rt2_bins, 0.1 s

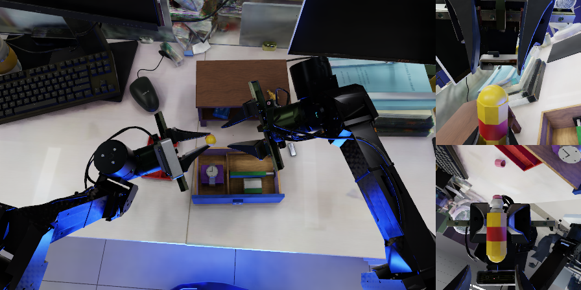R 387 -9 217, -8 86 -50, -79 -37 -49, 37. L 394 39 171, 37 -92 9, -79 -37 -49, 19. Camera 145 -5 769, 37 3 -93, 7 -100 0

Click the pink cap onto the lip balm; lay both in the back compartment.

0 128 133 125 128 128 128 152 128 128 128 128 128 128 255
